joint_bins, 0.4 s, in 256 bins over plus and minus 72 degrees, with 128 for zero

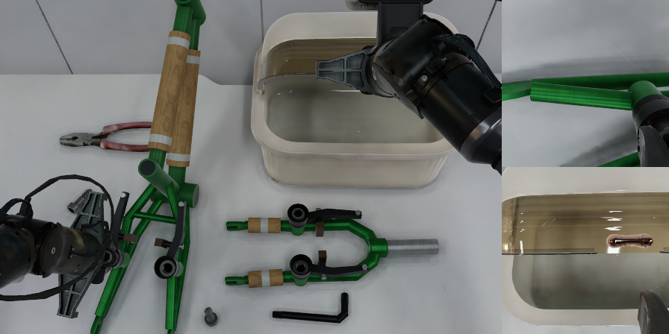R joints 32 106 -102 -29 57 42, 468 -129 319, 64 -1 -76, -2 -100 -1, 12. L joints -10 91 -39 2 20 -90, 305 256 113, 33 -5 -94, 92 -19 34, 20. Camera -13 -8 852, 54 6 -84, 3 -100 -5

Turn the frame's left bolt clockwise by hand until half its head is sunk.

128 128 128 128 128 128 31 129 128 128 126 128 212 46
